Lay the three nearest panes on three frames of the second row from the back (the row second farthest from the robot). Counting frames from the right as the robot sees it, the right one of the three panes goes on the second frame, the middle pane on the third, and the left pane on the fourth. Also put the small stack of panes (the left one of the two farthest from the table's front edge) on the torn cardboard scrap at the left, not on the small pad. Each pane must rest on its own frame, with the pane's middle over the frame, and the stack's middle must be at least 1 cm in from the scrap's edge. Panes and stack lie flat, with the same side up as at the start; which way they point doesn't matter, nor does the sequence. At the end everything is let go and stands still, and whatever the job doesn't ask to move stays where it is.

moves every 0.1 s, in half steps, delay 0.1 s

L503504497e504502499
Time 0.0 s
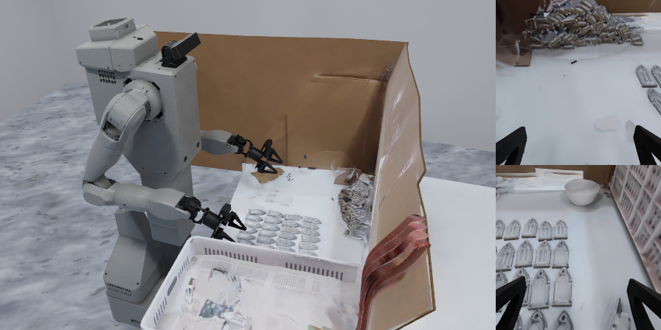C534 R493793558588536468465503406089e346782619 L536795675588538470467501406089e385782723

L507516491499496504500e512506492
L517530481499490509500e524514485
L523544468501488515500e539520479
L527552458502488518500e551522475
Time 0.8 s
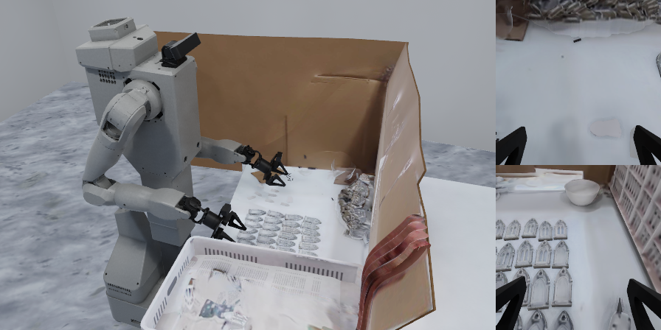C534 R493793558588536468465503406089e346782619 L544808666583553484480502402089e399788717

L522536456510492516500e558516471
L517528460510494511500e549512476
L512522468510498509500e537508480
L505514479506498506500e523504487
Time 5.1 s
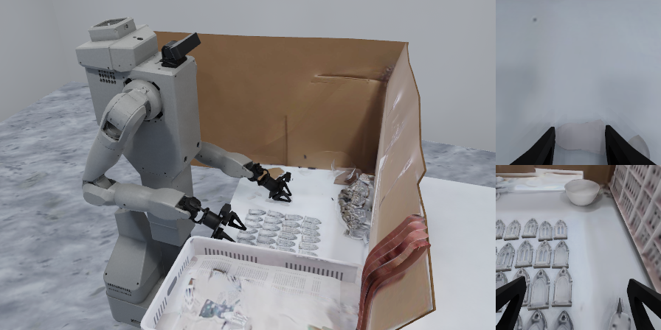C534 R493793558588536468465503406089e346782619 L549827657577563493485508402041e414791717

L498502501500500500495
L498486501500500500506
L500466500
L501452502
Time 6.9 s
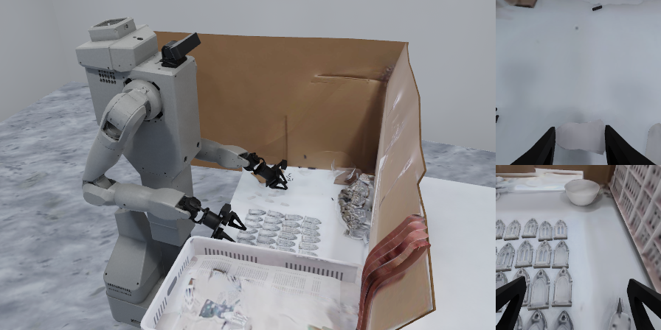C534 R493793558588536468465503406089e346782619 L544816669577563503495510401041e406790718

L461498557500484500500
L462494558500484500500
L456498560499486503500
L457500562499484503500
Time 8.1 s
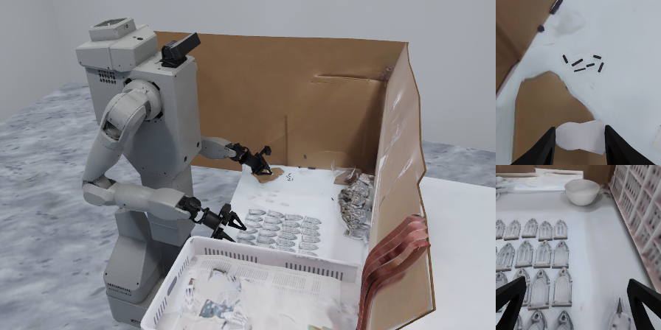C534 R493793558588536468465503406089e346782619 L525816698575563521520508402041e382781720

L483532519
L492532507
L496526501
L498518501
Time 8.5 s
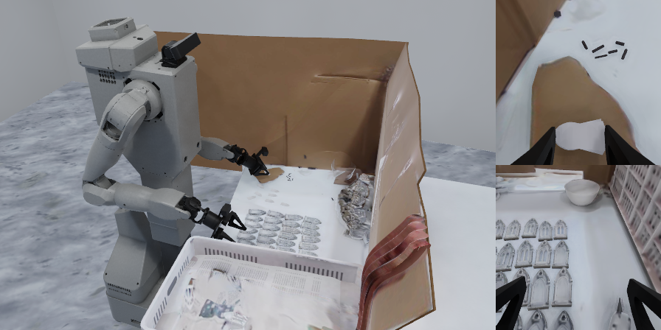C534 R493793558588536468465503406089e346782619 L523821703574563523523509403040e379780722

L500508500500500500517
L499504498500500500517
L499500498500500500511
hold
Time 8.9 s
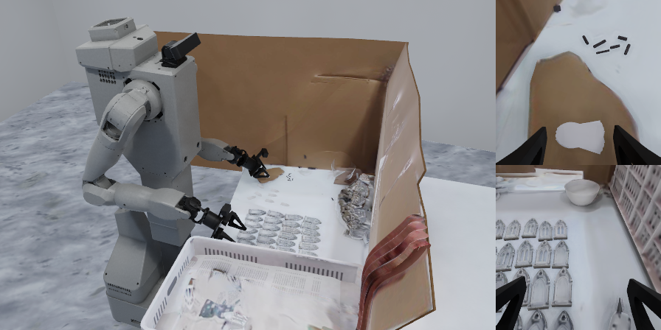C534 R493793558588536468465503406089e346782619 L523822703574563523523509403056e379780722

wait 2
L499490498
L499480498
L500462494
L503446490
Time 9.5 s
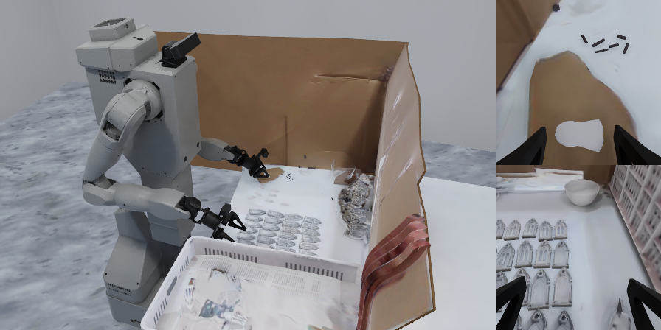C534 R493793558588536468465503406089e346782619 L522821703573564523522509403056e379780722

L504462492
L502486495
hold
hold
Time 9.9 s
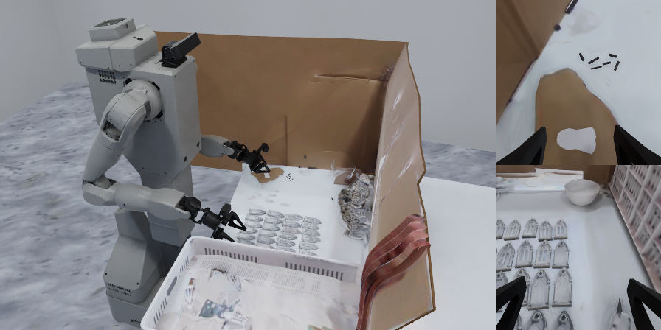C534 R493793558588536468465503406089e346782619 L523814702574563523522509403056e379780721

hold
R503500503e501500497
R514498514502498499500e504504494
R528494530503494497500e510506488
R544490546507490495500e519510481
R554488557507488495500e524514472
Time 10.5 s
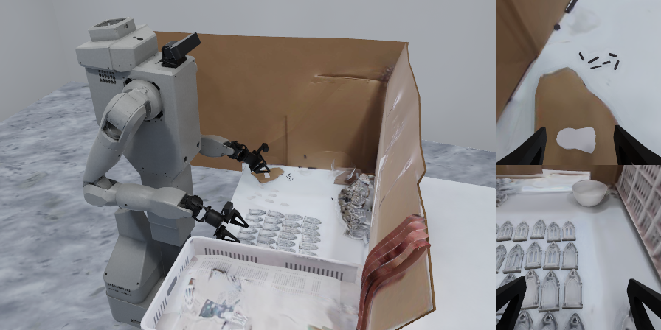C534 R497793562589536471467505406089e348783618 L523814701574563523522508403056e379780721

R561484569507486495500e530516466
R566484583509482495500e533516461
R565484593509480495500e538518457
R564484602507478495500e540518452
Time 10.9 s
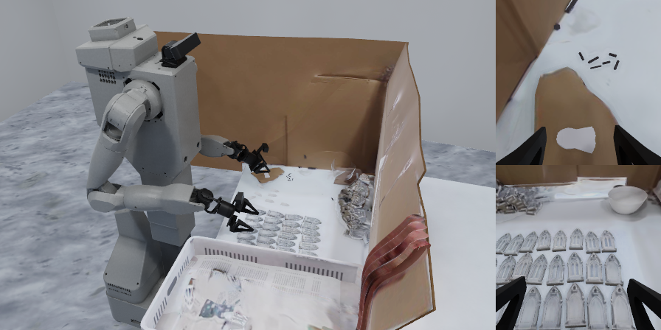C534 R509790579593534484478513403089e353786611 L523814701574563523522508403056e379780721

R560486612506476498500e545516448
R553488617504476501500e547516443
R545492620505474502500e549514440
R535500621503474503500e550510437
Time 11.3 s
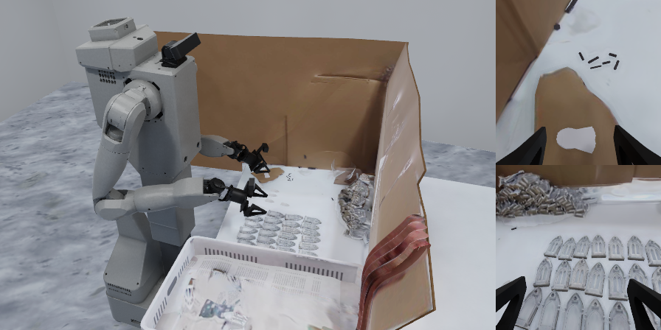C534 R519788604594534502495519402089e361788602 L523814701574563523522508403056e379780721

R523508617499474504500e550508437
R509518614496472508500e549504436
R497526605495474510500e549502436
R488532598493476511500e549498436
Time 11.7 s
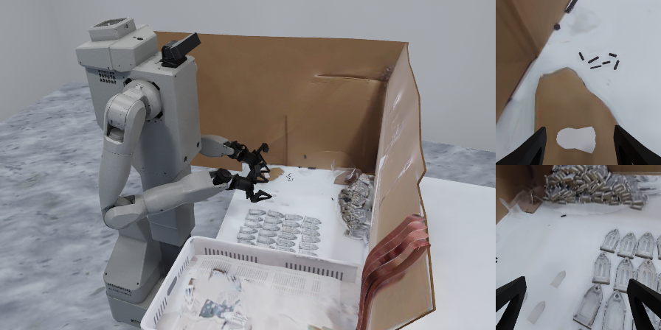C534 R522791631590539521514521403089e370790591 L523814701574563523522508403056e379780721

R481540588490476512500e547496436
R473546573488478513500e543492438
R470552558488480513500e540490441
R466554546487480511500e537488442
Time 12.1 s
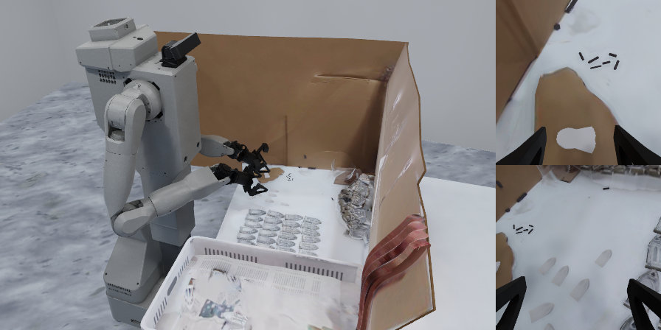C534 R516799651581548534529518406089e379789579 L523814701574563523522508403056e379780721

R463556534487484511500e532488448
R464554524487486511500e529486451
R467550514487488511500e526488459
R472544506488490508500e523488464
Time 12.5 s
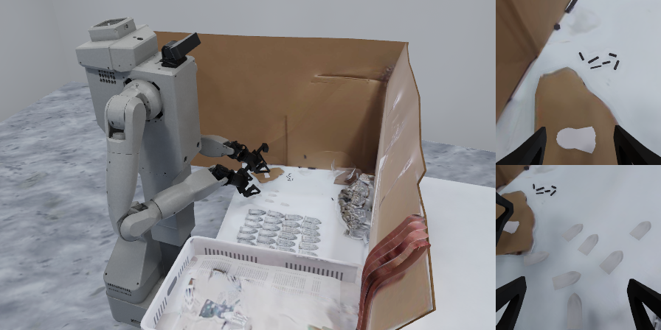C534 R508809659573556539538514408089e384787571 L523814701574563523522508403056e379780721

R478536499489492506500e519490470
R484526497491496505500e513492478
R492516495494498502500e508496487
R499506496e504498494
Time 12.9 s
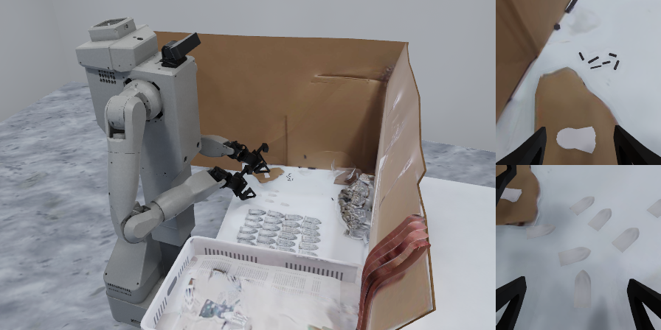C534 R502817661567563539542510410089e387785565 L523814701574563523522508403056e379780721

R501502497
hold
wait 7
R502504499500500500495
R502506499500500500495
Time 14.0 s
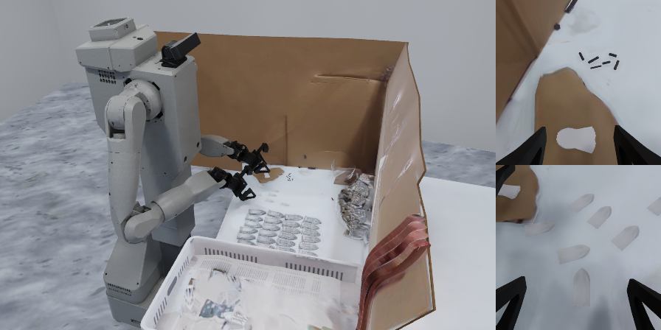C534 R502817661567563538543509410088e388785564 L523814701574563523522508403056e379780721

R502508499500500500492
R502508499500500500492
R502508499500500500492
R504506499500500500492
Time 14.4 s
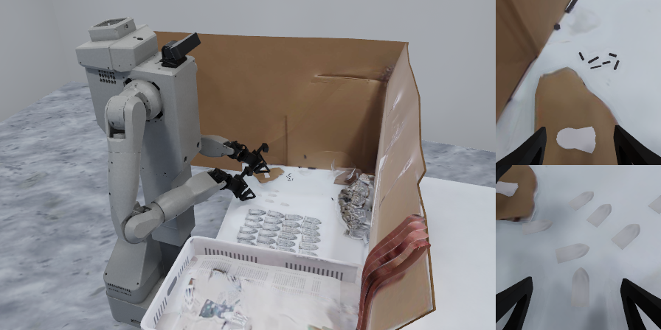C534 R503819660567563538543509410076e388785564 L523814701574563523522508403056e379780721

R503506501500500500492e514496491
R503506501500500500492e514496491
R505506496500500500492
R506508494500502500492
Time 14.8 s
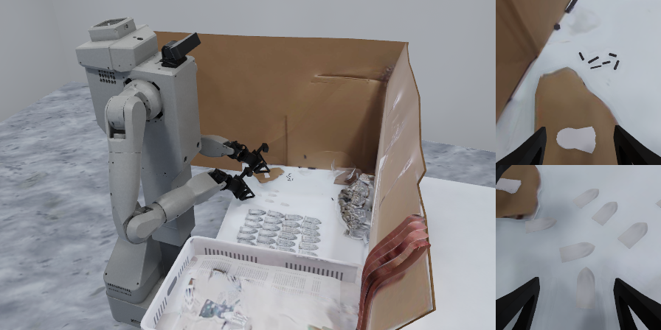C534 R503820662567563539543510410063e390785563 L523814701574563523522508403056e379780721

R504510494498502501492
R501508497500500500492
R502512499500500500492
R504520499500500500493
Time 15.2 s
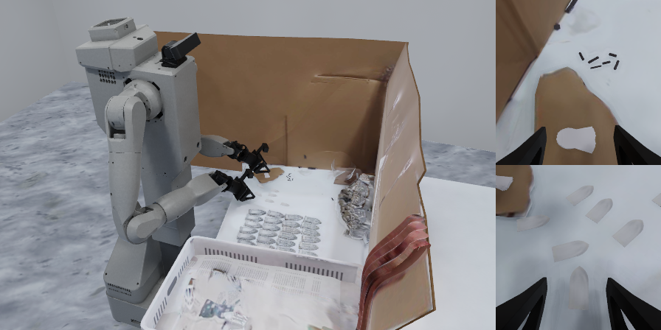C534 R504822660567563539543510410050e390785563 L523814701574563523522508403056e379780721

R504520499
R500514500
R500506500
R500506500
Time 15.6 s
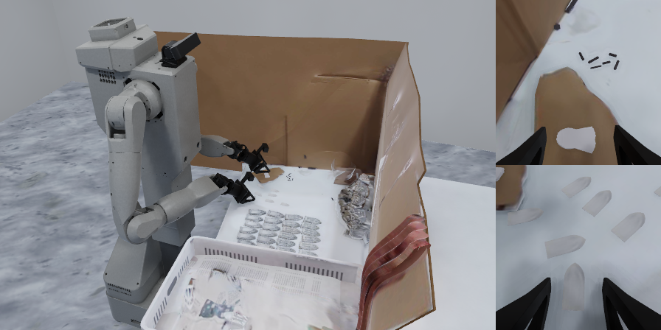C534 R504826660567564538543509410045e390785563 L523814701574563523522508403056e379780721

R500508500
R500510500
R500512500
R497514499
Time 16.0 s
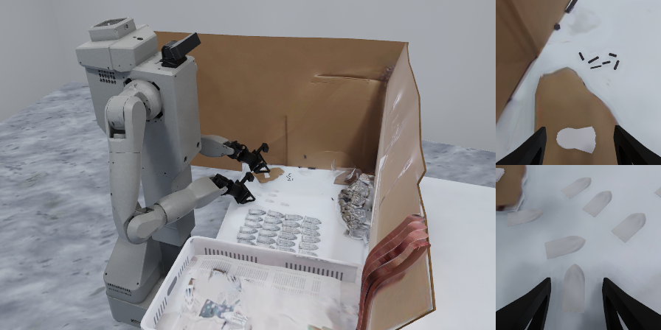C534 R504826660568563539543509410045e390785563 L523814701574563523522508403056e379780721

R497514499499500503495
R497514499499500503495
R497514497499500503492
R496514499499500504492
